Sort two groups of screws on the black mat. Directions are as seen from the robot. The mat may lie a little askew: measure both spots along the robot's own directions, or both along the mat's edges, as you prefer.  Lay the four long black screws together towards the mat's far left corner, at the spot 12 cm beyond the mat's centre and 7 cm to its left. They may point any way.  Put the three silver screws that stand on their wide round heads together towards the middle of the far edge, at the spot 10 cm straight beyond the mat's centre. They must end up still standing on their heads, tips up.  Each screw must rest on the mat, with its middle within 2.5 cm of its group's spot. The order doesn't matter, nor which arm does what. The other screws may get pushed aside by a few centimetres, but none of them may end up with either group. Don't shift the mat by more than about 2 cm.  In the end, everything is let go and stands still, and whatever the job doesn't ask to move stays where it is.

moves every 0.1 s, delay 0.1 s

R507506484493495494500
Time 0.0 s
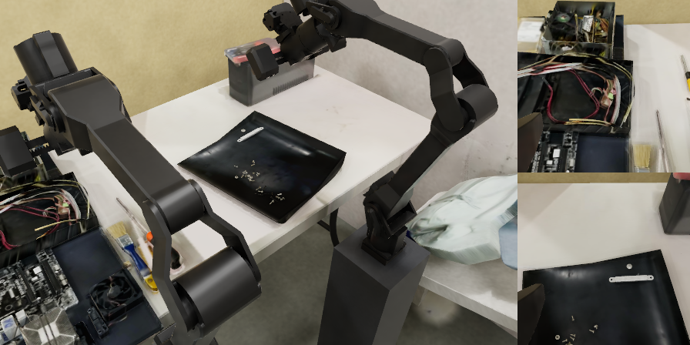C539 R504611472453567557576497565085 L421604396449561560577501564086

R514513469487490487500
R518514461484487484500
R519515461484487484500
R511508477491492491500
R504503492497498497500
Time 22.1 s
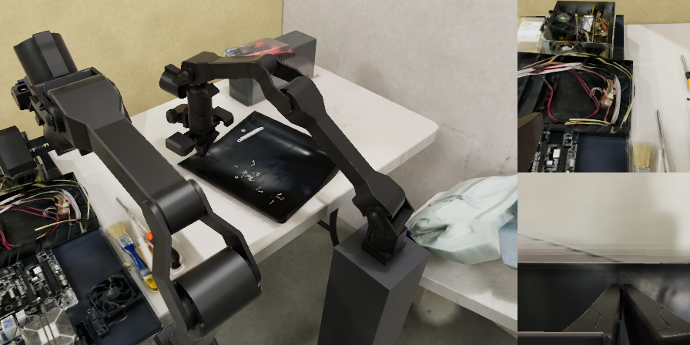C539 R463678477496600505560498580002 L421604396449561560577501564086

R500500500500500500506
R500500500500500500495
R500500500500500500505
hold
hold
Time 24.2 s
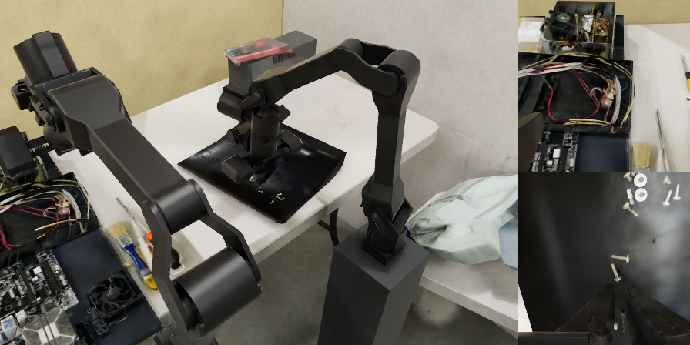C539 R504671441498600506576498565006 L421604396449561560577501564086

R521506481500503500500
R516506486500503500500
R509504493
R503502498
hold
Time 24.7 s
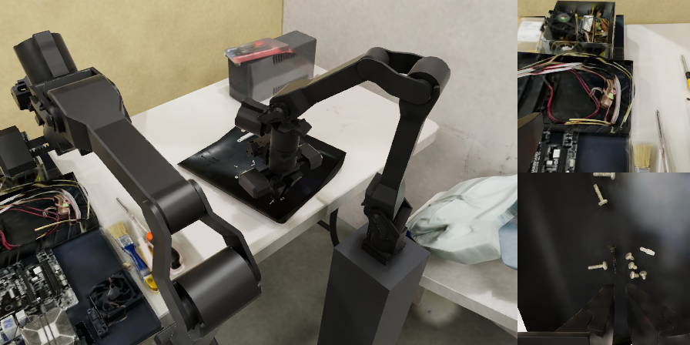C539 R511673435498600506579498561006 L421604396449561560577501564086

hold
R496502504500495500500
R492504507500490500500
R490506508500489500500
R491507508500490500500
R494508505500493500500
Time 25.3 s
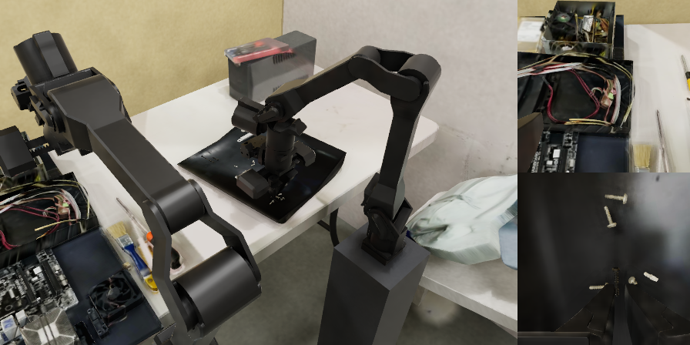C539 R507676438497600506569498572006 L421604396449561560577501564086

R497508503500496500500
R499506500
R500505500
R500503500500500500493
R500501500500500500493
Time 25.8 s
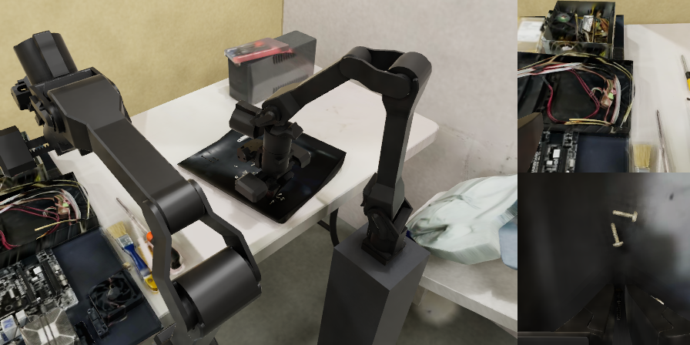C539 R507678439496600506568498574002 L421604396449561560577501564086

hold
R501499500
R500495500
R500491500
R500487500
R500486500
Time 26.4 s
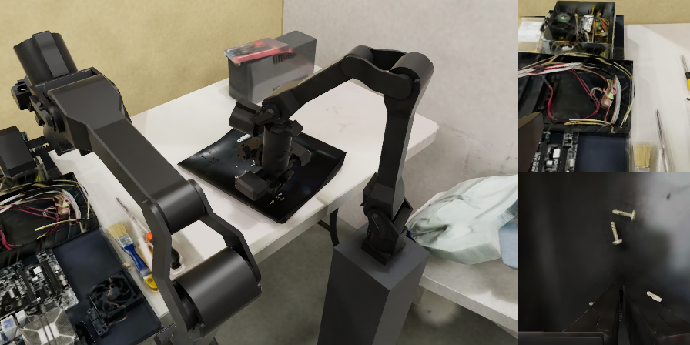C539 R507675439497600506568498574001 L421604396449561560577501564086

R500491500
R499497500
hold
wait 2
R494498506
R489495511
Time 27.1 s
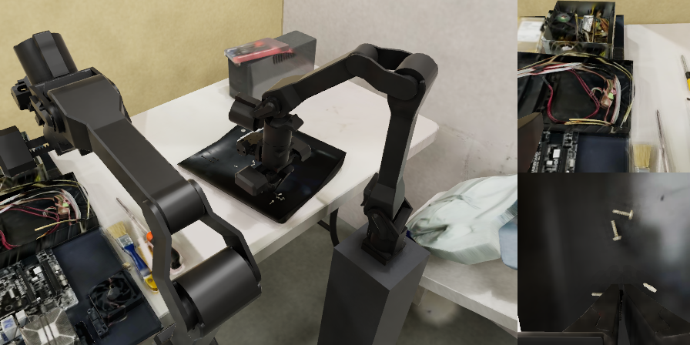C539 R506673439497600506567498574001 L421604396449561560577501564086

R480494520500498500499
R475495526
R467496533500497500499
R463497537
R460499541500497500499
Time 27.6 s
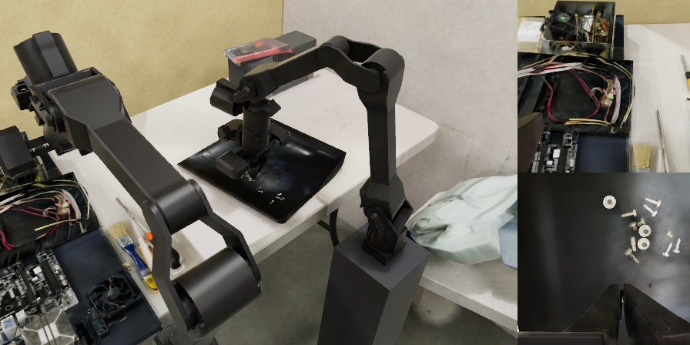C539 R492671453497600505565498576001 L421604396449561560577501564086

R459500542500497500499
R460501541500497500499
R461502540500497500499
R466503535
R470504530500498500499
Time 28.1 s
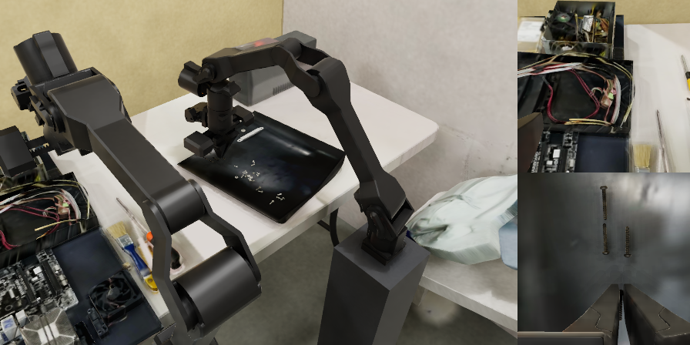C539 R473673473497600505561498579001 L421604396449561560577501564086

R478505522
R483505517500498500499
R492508509
R497509503
R500509499
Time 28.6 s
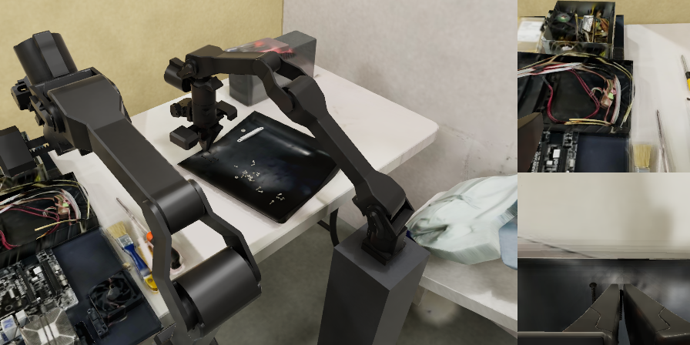C539 R466677480497600505560498580001 L421604396449561560577501564086

R500506499
R501503500500500500514
R500501500500500500508
R500500500500500500506
R500499500500500500495
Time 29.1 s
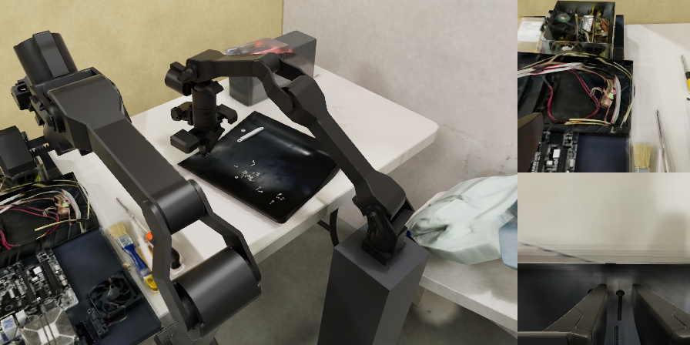C539 R466678480497600505560498580005 L421604396449561560577501564086

R501500500500500500505
hold
hold
hold
R499495500
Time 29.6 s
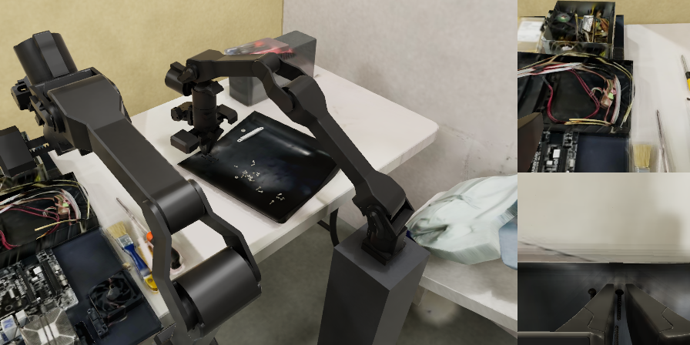C539 R466678480497600504560498580006 L421604396449561560577501564086

R499491500
R506486495500501500500
R514485489499502499500
R525489480498503499500
R532494475498504498500
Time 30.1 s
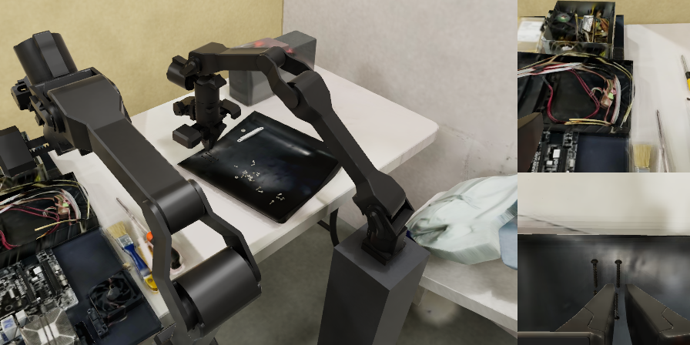C539 R471672476498600504561499579006 L421604396449561560577501564086

R538498469498504498500
R541500467499505498500
R540503468499505498500
R537506471498504498500
R528507478499503499500
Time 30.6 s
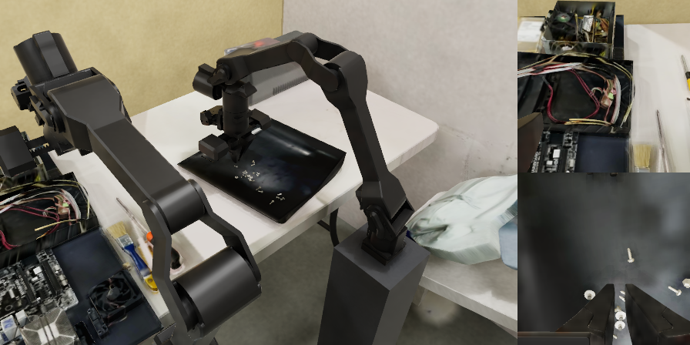C539 R490671460501600501567499574006 L421604396449561560577501564086

R521509484499503499500
R510506492
R503502498
hold
hold
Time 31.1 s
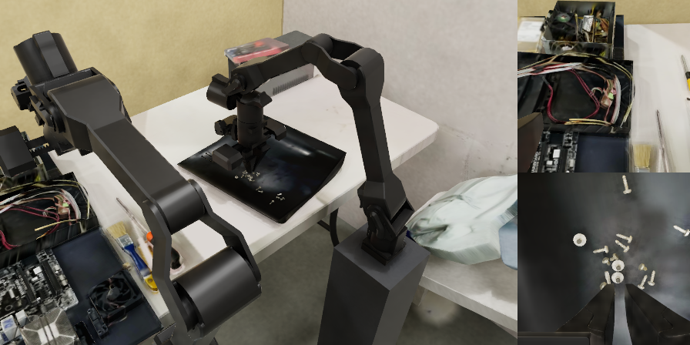C539 R495673456502600500569499572006 L421604396449561560577501564086

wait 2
R499504502
R498507502
R498509502
R499508501500501500500
R500506500
R500505500
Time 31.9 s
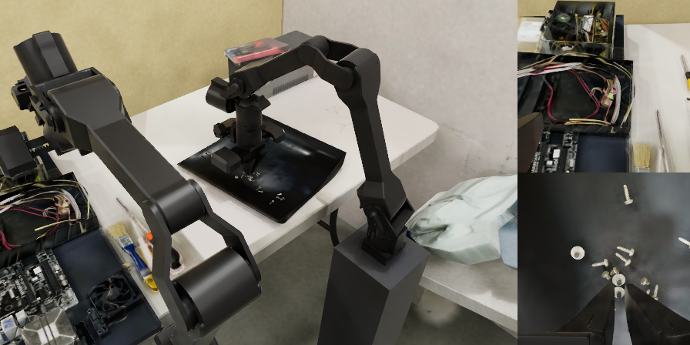C539 R494676457501600500569499572006 L421604396449561560577501564086

R503503502
R506502505
R503501503
R500502499
R499503498
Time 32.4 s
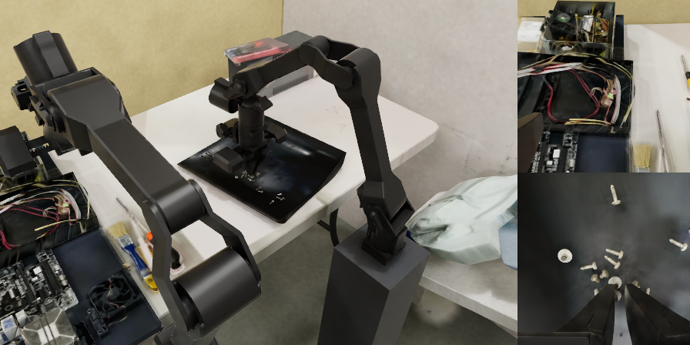C539 R495677458501600500570499572006 L421604396449561560577501564086

R500503499
R500502500500500500493
R501501500500500500493
hold
hold
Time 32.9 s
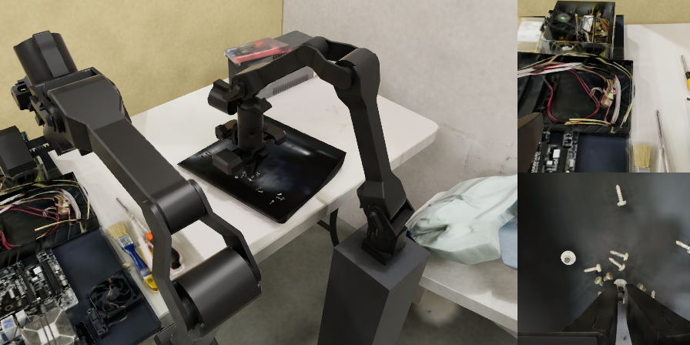C539 R495678458501600500570499572003 L421604396449561560577501564086

R500497499
R500492499
R500487500
R499486501
R499491501
R499496501
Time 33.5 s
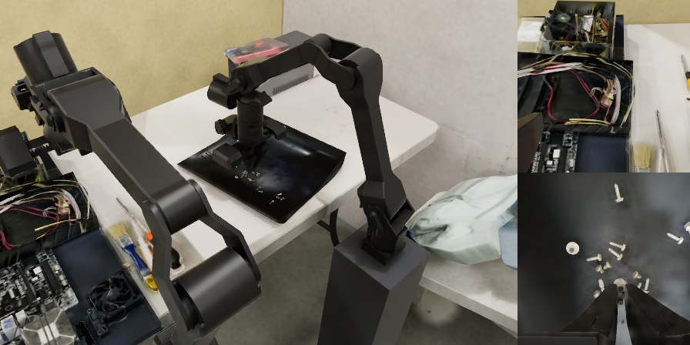C539 R495673458502600500569499572003 L421604396449561560577501564086

hold
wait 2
R497496510
R494494520
R488495534
R484497544
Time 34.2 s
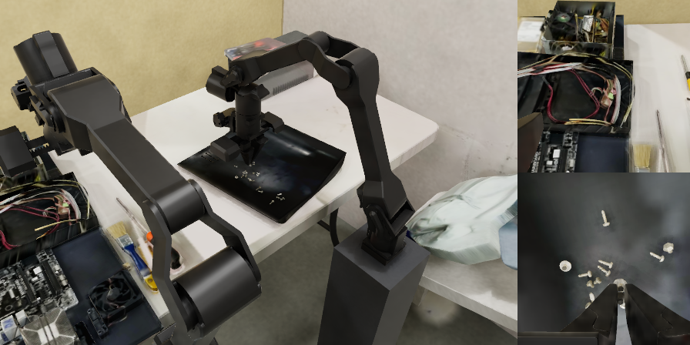C539 R492671465501600500570499572003 L421604396449561560577501564086

R483501549500501500497
R484505549
R487508538
R490509528500501499497
R495510514
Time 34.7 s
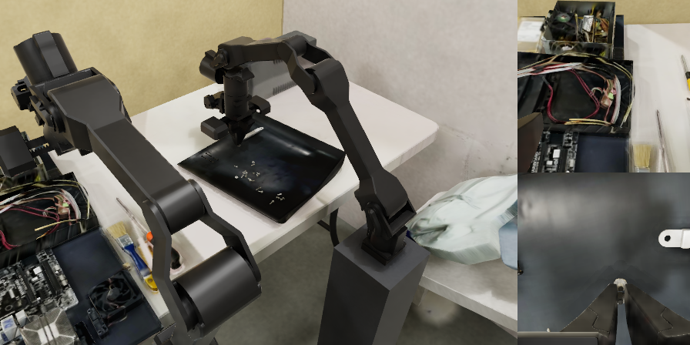C539 R485675487502600500571499571003 L421604396449561560577501564086

R498511505
R501509500
R501506500
R500503500500500500514
R500501499500500500507
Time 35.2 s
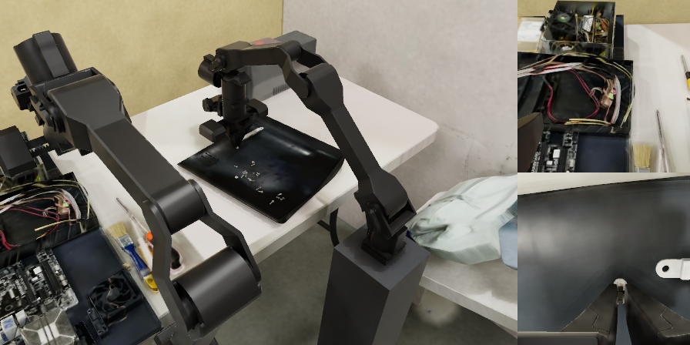C539 R485678487502600500571499570004 L421604396449561560577501564086

R500501499500500500506
R500500500500500500494
hold
hold
hold
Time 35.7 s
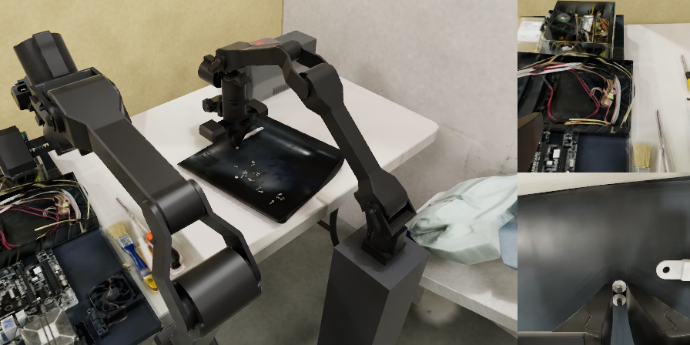C539 R484678487502600500571499570008 L421604396449561560577501564086

hold
R501496500
R501492500
R501487489500496500500
R501484479500493500500
R502488463500488500500
R503494453500484500500
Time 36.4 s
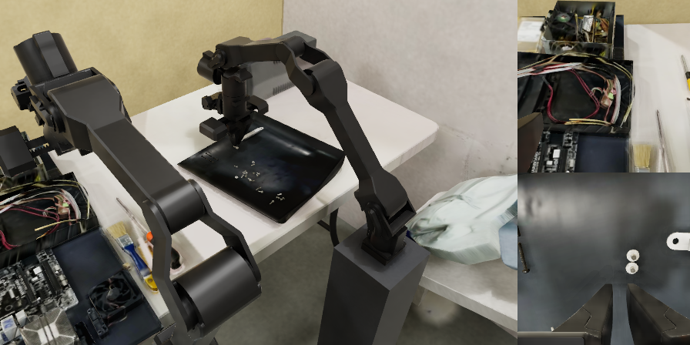C539 R486672479502600500565499576008 L421604396449561560577501564086

R504500448500483500500
R504503448500483500500
R503505459500487500500
R502507469500490500500
R501505485500495500500
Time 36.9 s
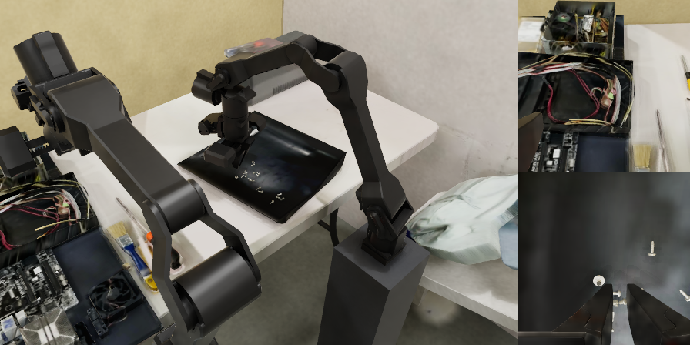C539 R488673457502600500544499590008 L421604396449561560577501564086

R501502495
hold
hold
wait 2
R498504501
R496508501
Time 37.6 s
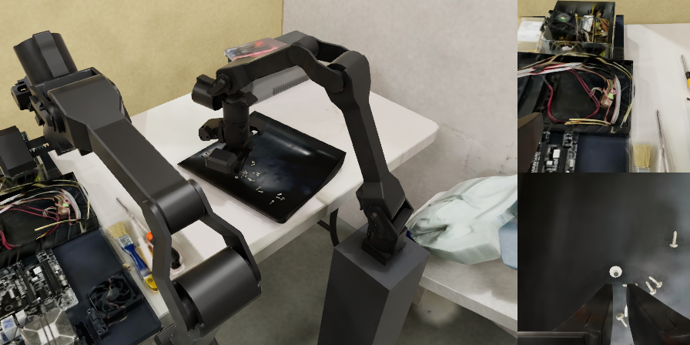C539 R488674456502600500543499590008 L421604396449561560577501564086

R496510501
R498510501
R499507500
R500506500
R500503500500500500492
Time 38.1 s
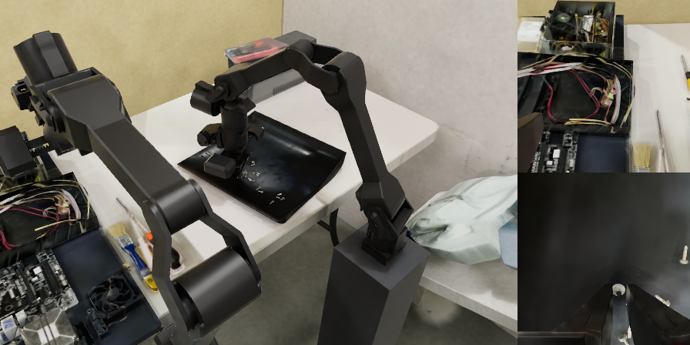C539 R487677456502600500542499591008 L421604396449561560577501564086

R500502500500500500492
R500501500
R500500500
R501496499
R500492500
R499488500
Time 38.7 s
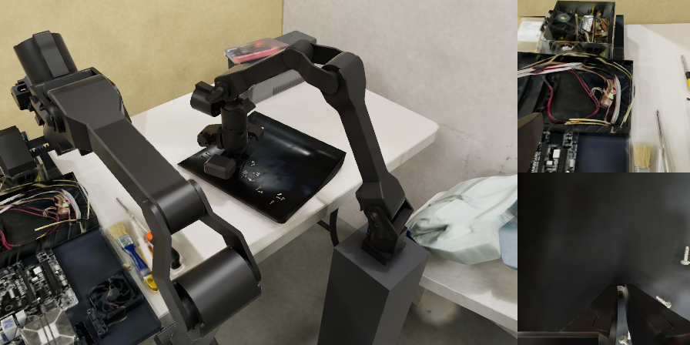C539 R487677456502600500542499591003 L421604396449561560577501564086

R499486500
R500491500
R500497501
hold
hold
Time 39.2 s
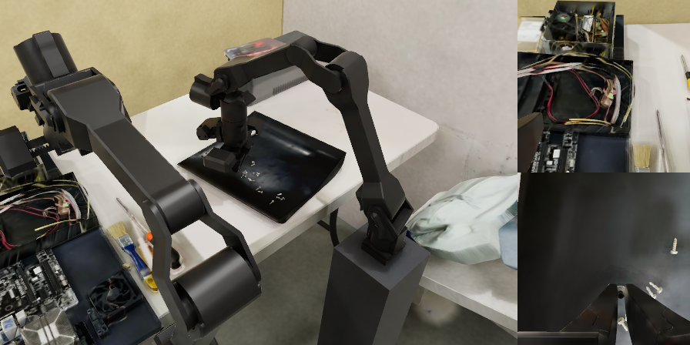C539 R487673456502600500542499591003 L421604396449561560577501564086

R498496509
R497493518
R494494532
R493497541
R492502545
R492504546
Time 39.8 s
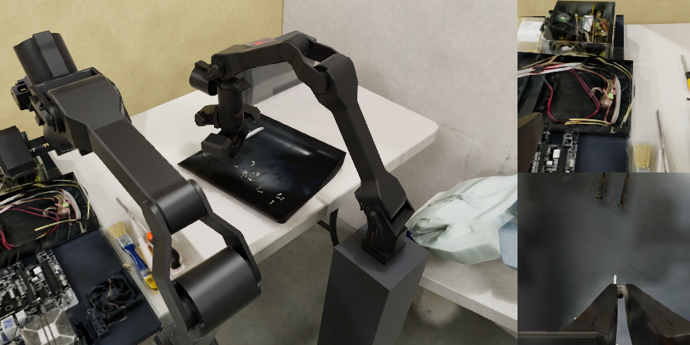C539 R484672472501600500543499590003 L421604396449561560577501564086

R493508536
R495509527
R497511513
R499510504
R500508499
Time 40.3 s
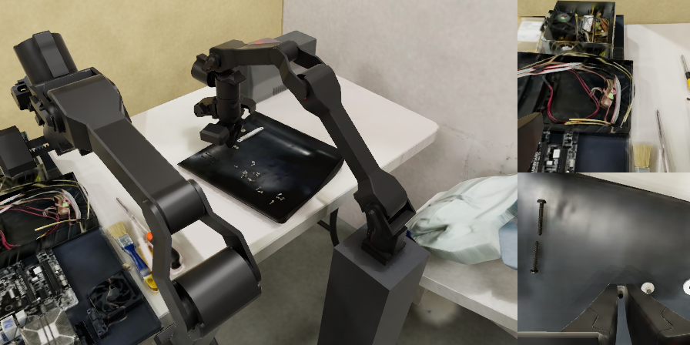C539 R482677484501600500543500590003 L421604396449561560577501564086

R500506500
R500502500500500500514
R500501500500500500507
R500501499499500500506
R500501499499500500494
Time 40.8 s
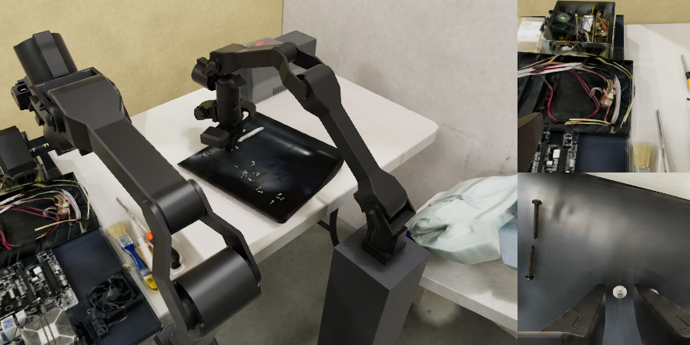C539 R482678484501600500543500590006 L421604396449561560577501564086

hold
hold
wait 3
R500495500
R500491501
R501477494503505503540
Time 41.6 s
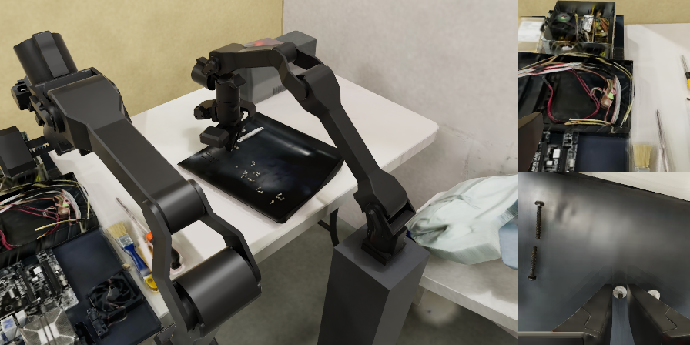C539 R482675483501600499543500590015 L421604396449561560577501564086

R502466488506511507540
R502460481509518512540
R503461477510522514540
R504469479509519512529
R503475483507515510511
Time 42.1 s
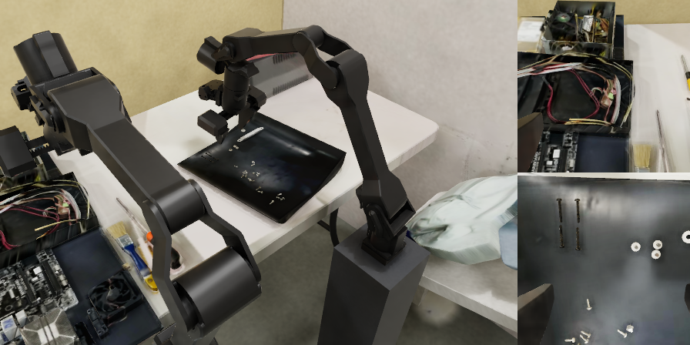C539 R482659475486598515566498575087 L421604396449561560577501564086

R502487491504508505500
R501495497501502502500
hold
hold
hold
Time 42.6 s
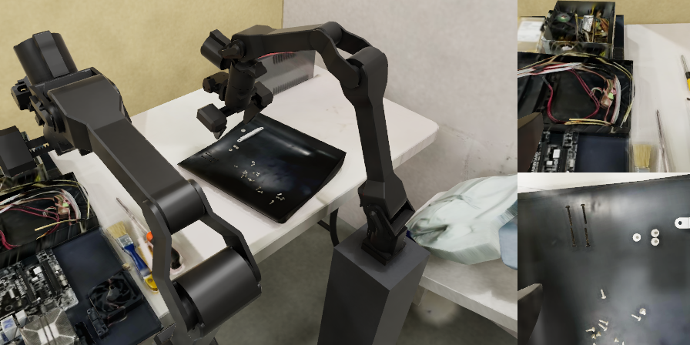C539 R483655474483597520571498570087 L421604396449561560577501564086

hold
hold
hold
hold
hold
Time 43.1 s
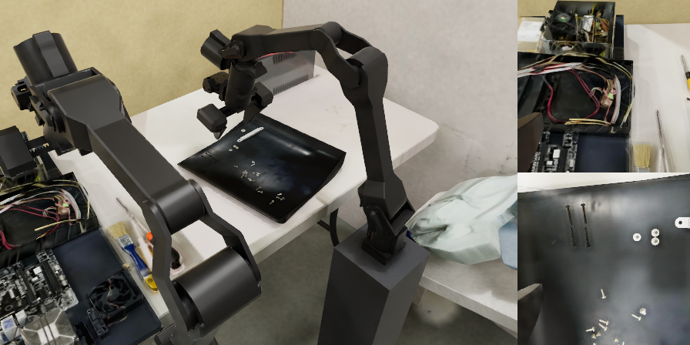C539 R483655473483597520571498570087 L421604396449561560577501564086

hold
hold
hold
hold
hold
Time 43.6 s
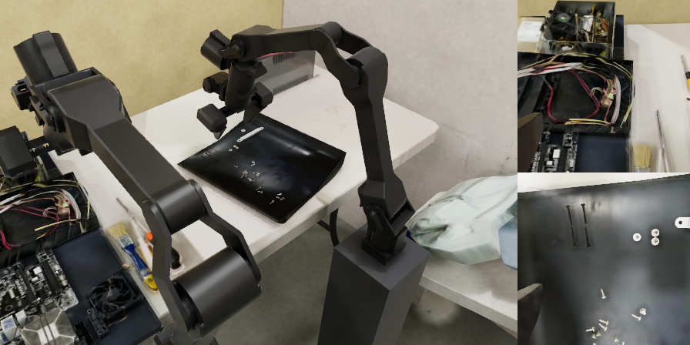C539 R483655473483597520571498570087 L421604396449561560577501564086

hold
hold
hold
hold
hold
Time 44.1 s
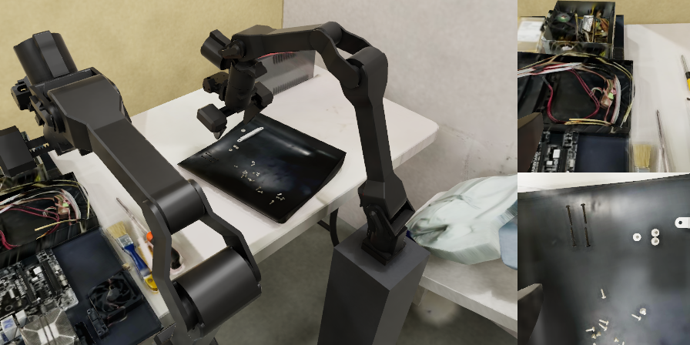C539 R483655473483597520571498570087 L421604396449561560577501564086

done
